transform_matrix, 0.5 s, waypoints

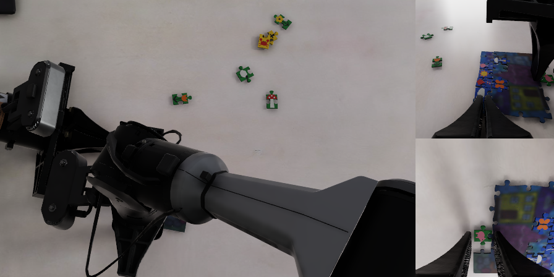R 190 19 15, 1 -1 -100, 99 -17 1, 23. L 278 62 11, -10 -89 -44, -99 10 2, 1. Camera 19 -10 831, 31 -6 -95, -1 -100 6
right matrix: 0.171 0.985 0.005 0.190 0.985 -0.171 -0.013 0.019 -0.012 0.007 -1.000 0.015; gripper: 0.023
left matrix: -0.027 -0.995 -0.098 0.278 -0.436 0.100 -0.894 0.062 0.899 0.018 -0.437 0.011; gripper: 0.001

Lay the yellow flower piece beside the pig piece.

right matrix: 0.215 0.977 0.009 0.204 0.977 -0.215 -0.005 0.011 -0.003 0.010 -1.000 0.044; gripper: 0.022
